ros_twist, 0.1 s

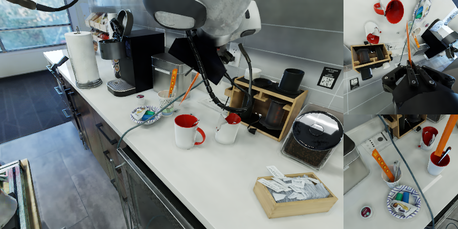R 693 -205 345, 56 56 -61, -36 83 43, 7. Camera 249 -593 507, 52 66 -54, 79 -61 0

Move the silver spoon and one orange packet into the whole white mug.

twist: {linear: {x: -0.039, y: -0.088, z: -0.092}, angular: {x: -0.02, y: 0.00, z: -0.19}}
gripper: {position: 0.000}
